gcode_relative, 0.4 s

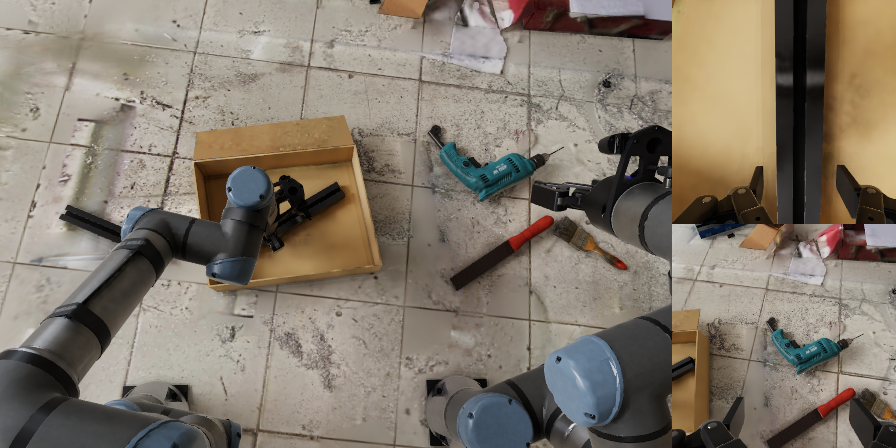R 378 -388 427, 50 1 -87, 1 -100 0, 88. L 401 100 39, 0 0 -100, -85 -53 0, 65. Camera 151 2 1069, 25 -6 -97, -1 -100 6

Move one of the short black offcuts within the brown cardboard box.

T2 G91 G1 X0.0 Y0.1 Z-9.3
